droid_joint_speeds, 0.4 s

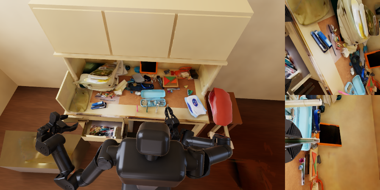R joints 137 -122 -84 -114 -39 -30 -57, 455 -136 92, 97 25 2, 25 -97 -2, 10. L joints 25 35 74 -123 3 49 -97, 265 541 210, 70 -40 -59, -51 -86 -2, 94. Camera -194 37 1278, 54 3 -84, 6 -100 1

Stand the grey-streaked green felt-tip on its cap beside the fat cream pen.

[0.13, -0.17, 0.00, 0.36, 0.21, -0.25, -0.02, 1.00, 0.00, 0.00, 0.00, 0.00, 0.00, 0.00, 0.00, 0.00]
